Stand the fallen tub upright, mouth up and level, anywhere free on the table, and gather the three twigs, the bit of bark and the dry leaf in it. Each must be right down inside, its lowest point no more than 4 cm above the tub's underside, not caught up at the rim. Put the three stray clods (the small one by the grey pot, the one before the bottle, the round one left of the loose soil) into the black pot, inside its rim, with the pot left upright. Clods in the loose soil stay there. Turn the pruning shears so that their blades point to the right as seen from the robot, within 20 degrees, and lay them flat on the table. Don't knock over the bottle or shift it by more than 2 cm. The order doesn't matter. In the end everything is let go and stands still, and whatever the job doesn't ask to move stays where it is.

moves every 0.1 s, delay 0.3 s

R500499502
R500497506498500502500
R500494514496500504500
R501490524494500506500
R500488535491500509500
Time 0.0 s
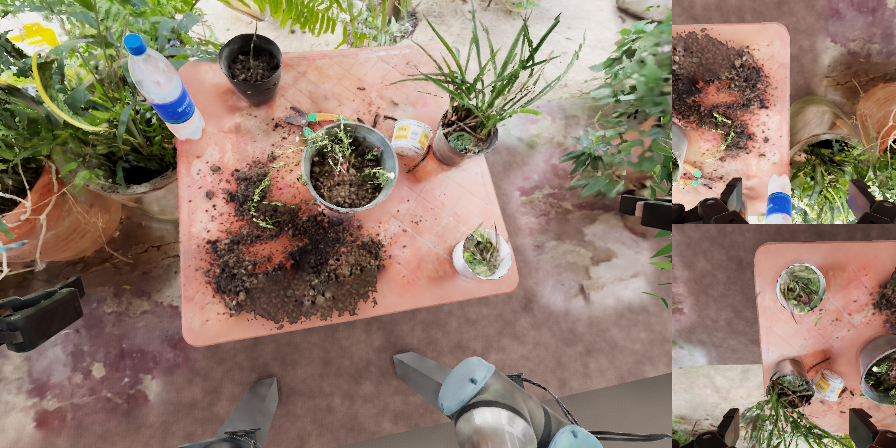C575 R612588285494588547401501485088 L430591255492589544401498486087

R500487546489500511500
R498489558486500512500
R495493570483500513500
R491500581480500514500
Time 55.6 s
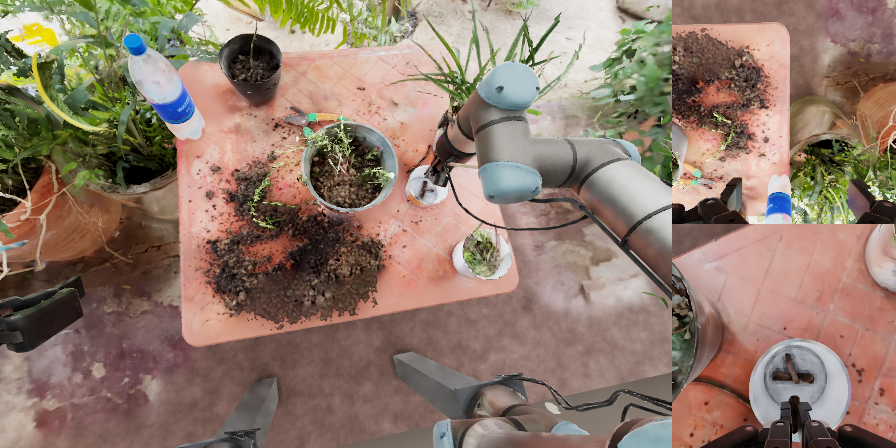C575 R573669325500600500475500403009 L430591255492589544401498486087

R501500498
hold
hold
hold
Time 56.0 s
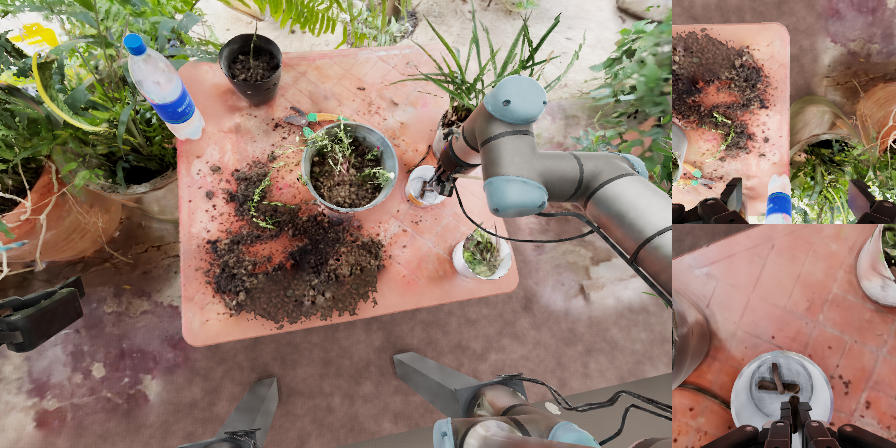C575 R575669321500600500478500402009 L430591255492589544401498486087

hold
R500506500
R500512500
R500518500
R500523500
R500522500
R500523500
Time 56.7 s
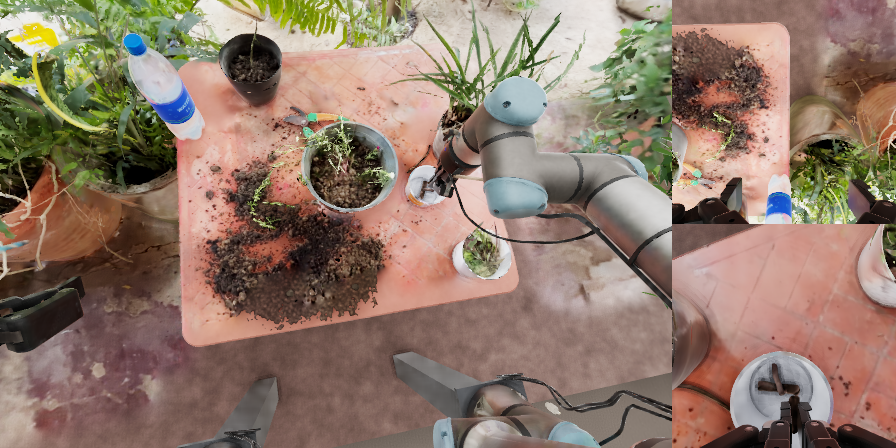C575 R575670321500600500479500402009 L430591255492589544401498486087

R500524500
R500525500
R500526500
R500524499
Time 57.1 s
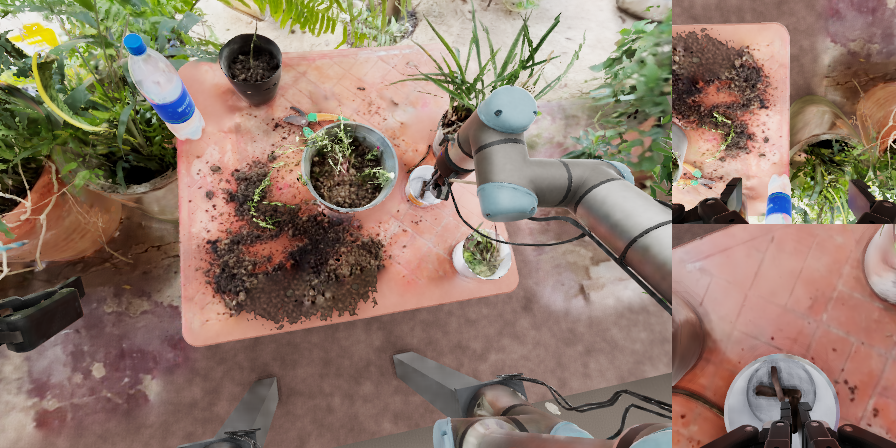C575 R575675321500600500479500402009 L430591255492589544401498486087

R500518499499500500515
R499512499499500500515
R499507500499500500515
R499504500500500500515
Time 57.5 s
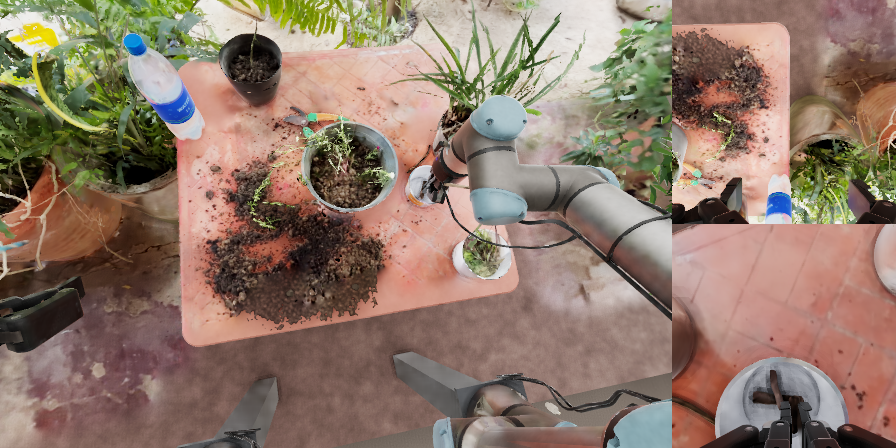C575 R575681321500600500479500402009 L430591255492589544401498486087

R499502500500500500514
hold
hold
hold
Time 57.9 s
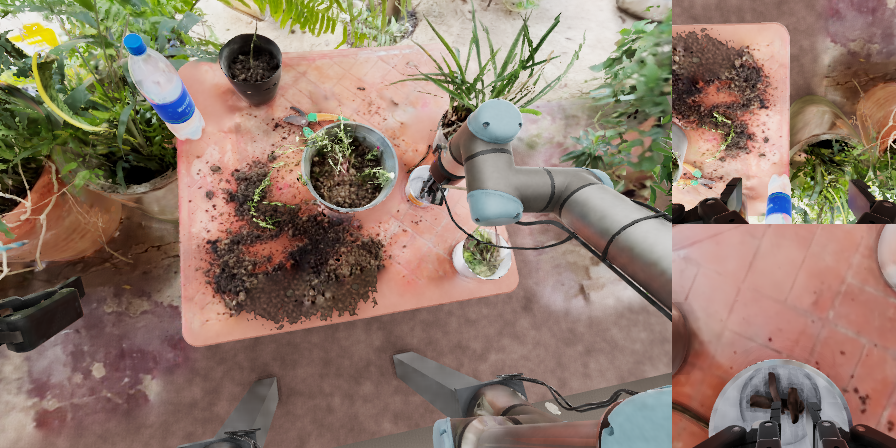C575 R575683321500600500479500402024 L430591255492589544401498486087

hold
hold
hold
hold
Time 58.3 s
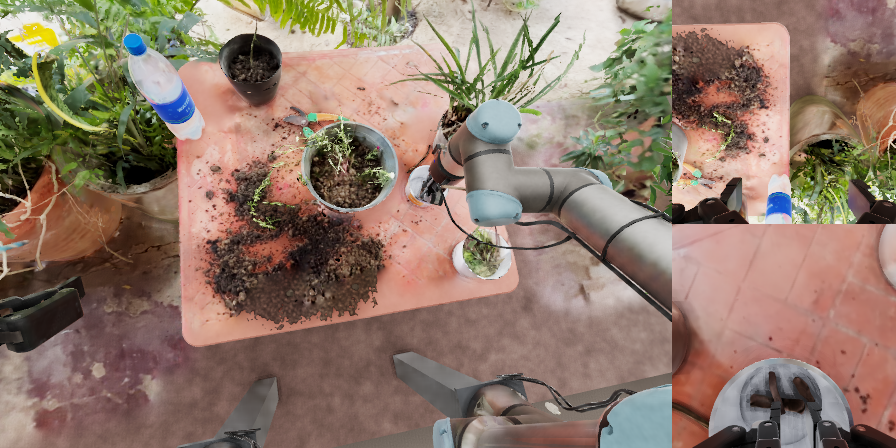C575 R575683321500600500479500402024 L430591255492589544401498486087

R501485500
R501469500
R499455504500498500506
R497445509500495500506
R497455509500495500506
R497468507500496500506
R498480504
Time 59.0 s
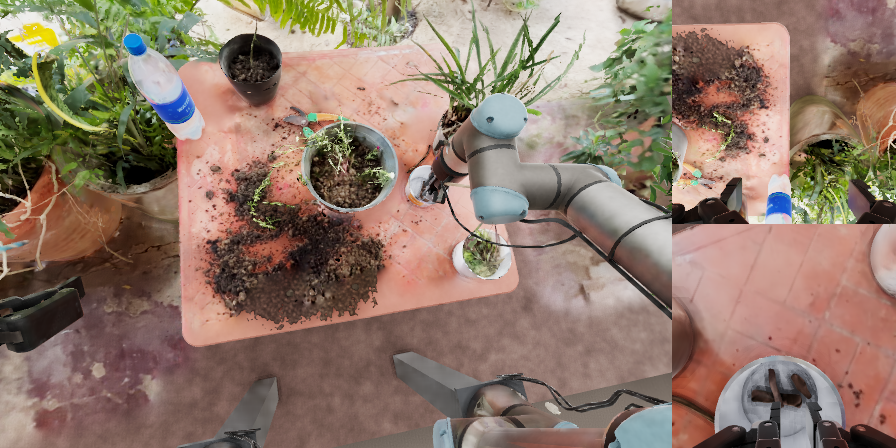C575 R575678321500600500479500402024 L430591255492589544401498486087

R499489502
R499494501
R500496501
R500497501
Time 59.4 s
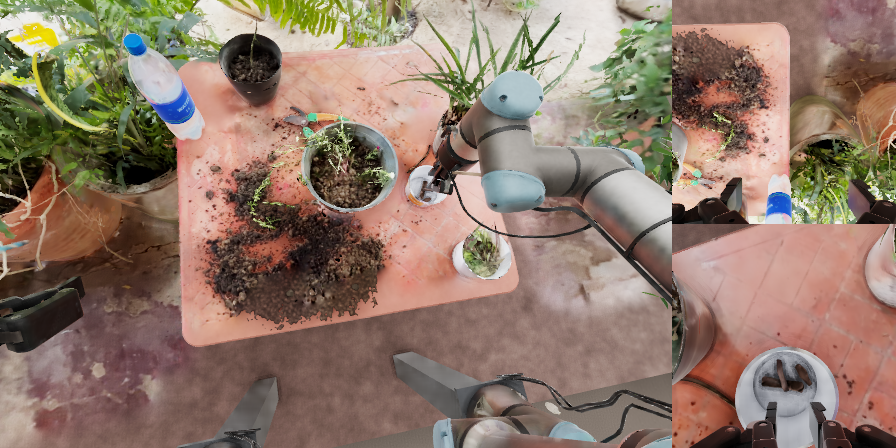C575 R574669323500600499482499402030 L430591255492589544401498486087

hold
hold
hold
hold
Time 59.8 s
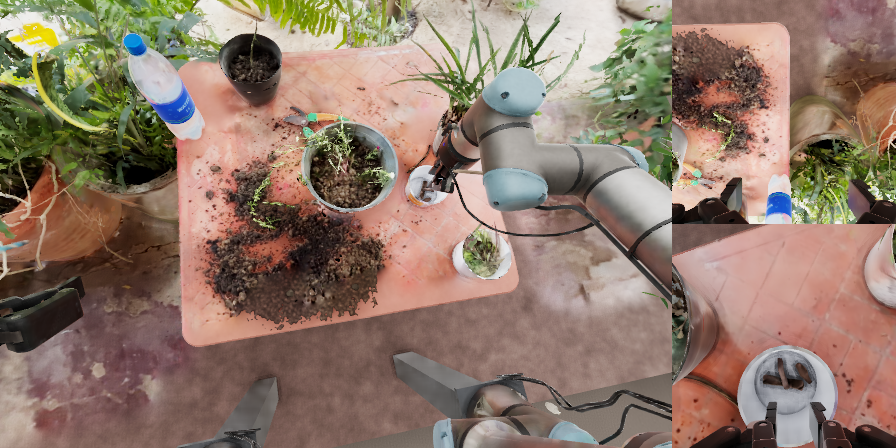C575 R574668323500600500483500401030 L430591255492589544401498486087

R500501502
R498500510
R496498521
R492497535
R489495549
R485494562
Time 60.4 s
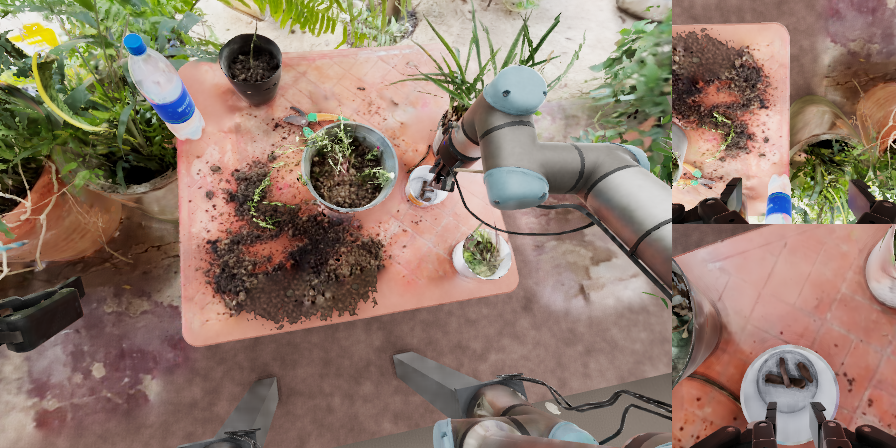C575 R574667324500600500483500401030 L430591255492589544401498486087

R481495573500499500500
R477496582
R473499588
R470502592
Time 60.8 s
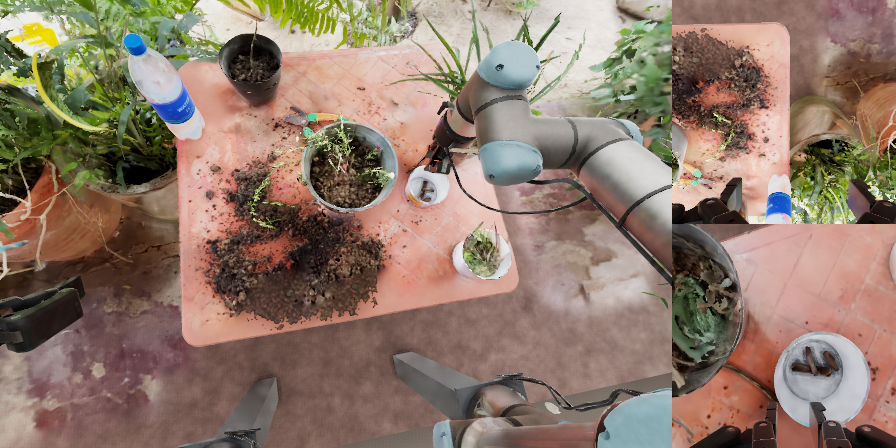C575 R571666335500600500483500401030 L430591255492589544401498486087

R467506593500499500500
R464510592
R461514588500498500500
R459518583
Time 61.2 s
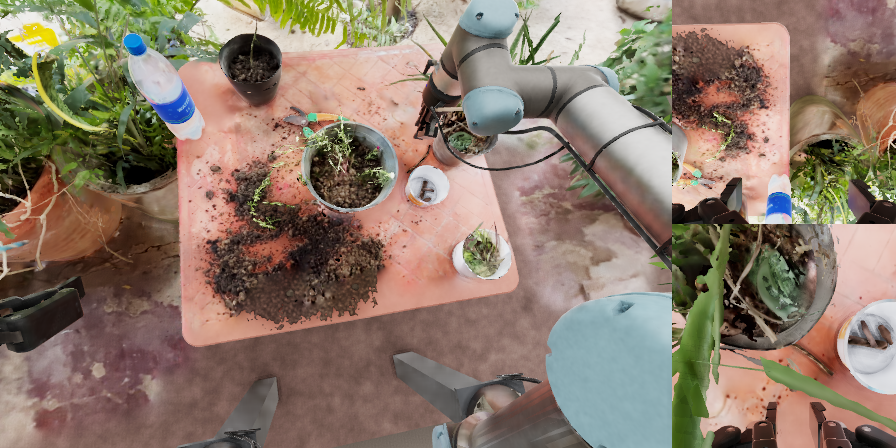C575 R565665356500600500484500401030 L430591255492589544401498486087

R458522576
R458525568
R459528559
R461530550499499500500
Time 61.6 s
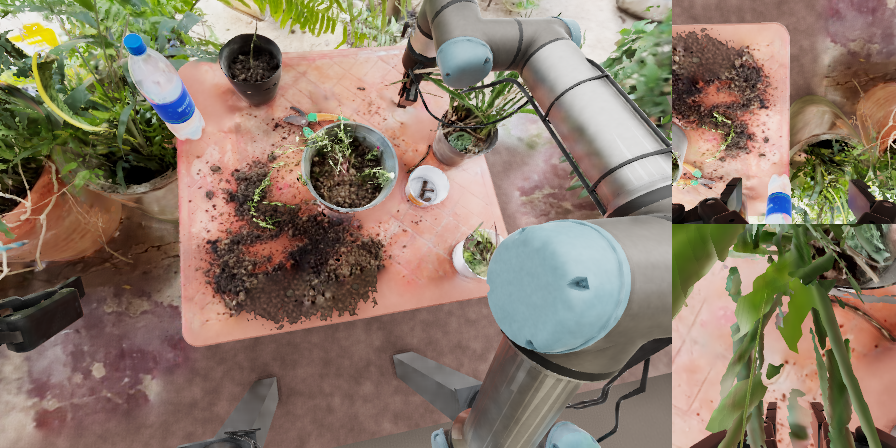C575 R556667378500600501485501401030 L430591255492589544401498486087

R463530541
R467530533
R470528525
R475525518
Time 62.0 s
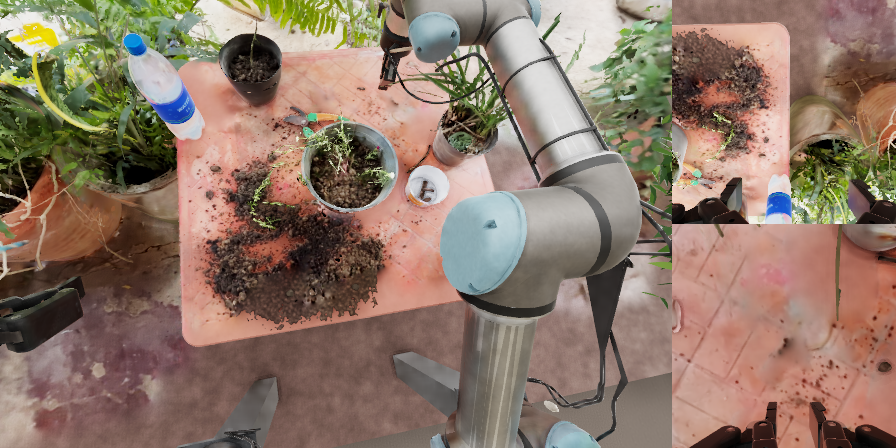C575 R546673393500600501486501401030 L430591255492589544401498486087

R480522513
R485517508
R491512504
R494508502
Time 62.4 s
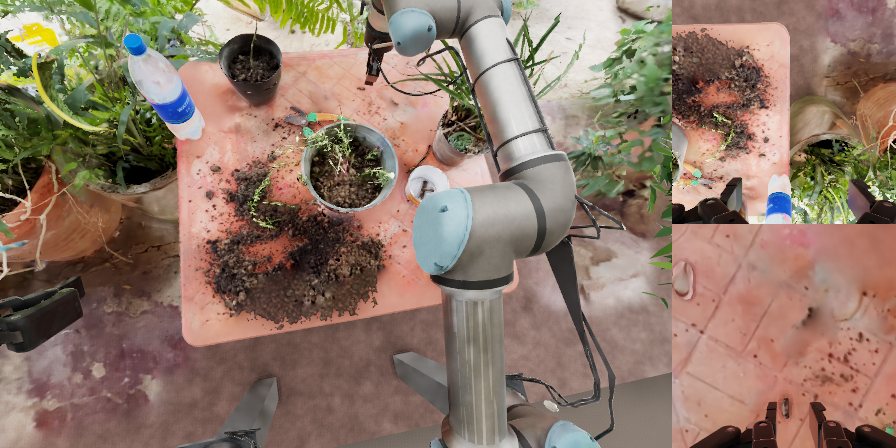C575 R539679400500600500486500401030 L430591255492589544401498486087

R497506501
R498505500
R499504500
R500503499
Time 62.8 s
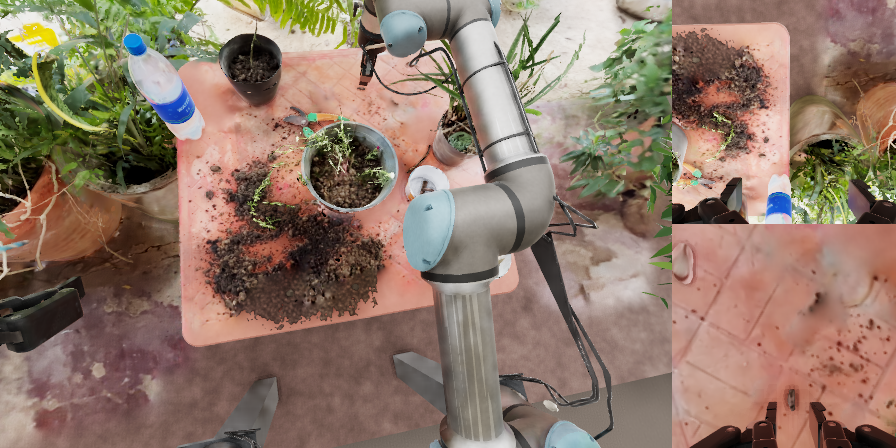C575 R536681402500600500486500401030 L430591255492589544401498486087

R500502499
hold
hold
hold
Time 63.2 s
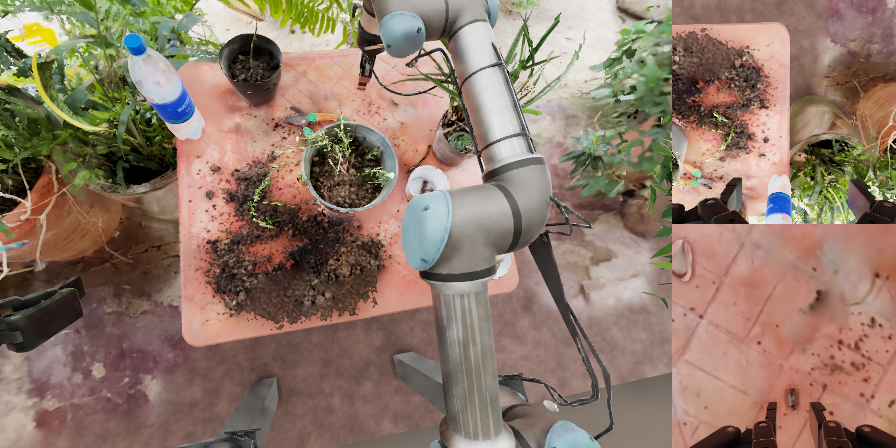C575 R536682402500600500486500401030 L430591255492589544401498486087

hold
R500498501
R500497501
R500497501
